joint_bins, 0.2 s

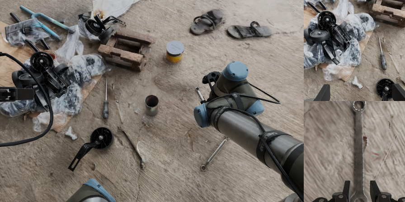R joints -72 -105 -122 -41 91 0, 502 -281 38, 5 2 -100, 32 -95 0, 32. L joints -46 -53 -111 -84 73 41, 370 372 427, 48 2 -88, 0 -100 -2, 88. Camera 108 7 895, 45 -1 -89, -2 -100 0

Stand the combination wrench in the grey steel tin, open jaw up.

128 126 127 131 128 128 93 128 128 128 128 128 128 255
